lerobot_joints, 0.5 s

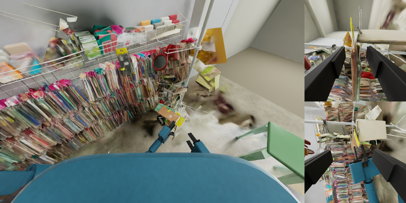R joints 95 -55 0 108 -75 -70 12, 310 -238 624, 93 25 -26, -25 -7 -97, 72. L joints -95 -115 165 -27 -43 -54 121, 453 -164 555, 73 -67 11, 4 -12 -99, 38. Torso joints 61. Base. Camera 63 2 1291, 65 0 -76, -1 -100 0
{"right_j1.pos": 95.2, "right_j2.pos": -55.2, "right_j3.pos": -0.2, "right_j4.pos": 108.1, "right_j5.pos": -74.5, "right_j6.pos": -70.3, "right_j7.pos": 12.3, "right_grip.pos": 100, "left_j1.pos": -95.4, "left_j2.pos": -115.2, "left_j3.pos": 165.3, "left_j4.pos": -27.3, "left_j5.pos": -43.0, "left_j6.pos": -54.3, "left_j7.pos": 120.9, "left_grip.pos": 53, "t1.pos": 60.5, "forward.pos": 0.0, "left.pos": 0.0, "turn_left.pos": 0.0}

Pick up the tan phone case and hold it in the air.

{"right_j1.pos": 95.1, "right_j2.pos": -55.1, "right_j3.pos": -0.1, "right_j4.pos": 108.8, "right_j5.pos": -74.3, "right_j6.pos": -70.4, "right_j7.pos": 11.6, "right_grip.pos": 100, "left_j1.pos": -95.6, "left_j2.pos": -115.2, "left_j3.pos": 165.3, "left_j4.pos": -28.0, "left_j5.pos": -43.3, "left_j6.pos": -53.9, "left_j7.pos": 121.1, "left_grip.pos": 0, "t1.pos": 56.3, "forward.pos": 0.0, "left.pos": -0.2, "turn_left.pos": 0.0}
